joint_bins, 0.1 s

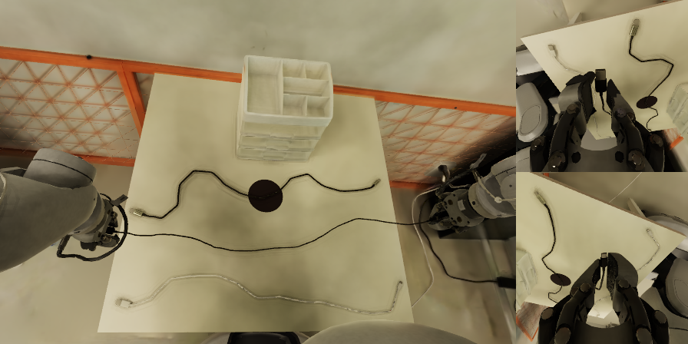R joints 64 -59 -84 -113 142 36 -9, 371 -304 201, 7 0 -100, -94 -33 -7, 7. L joints -80 -42 110 -118 -123 34 1, 297 431 200, 7 1 -100, 98 -16 7, 13. Camera 125 211 863, 44 -11 -89, 2 -99 14

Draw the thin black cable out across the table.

117 127 128 134 130 124 128 0 141 133 121 135 126 127 131 0
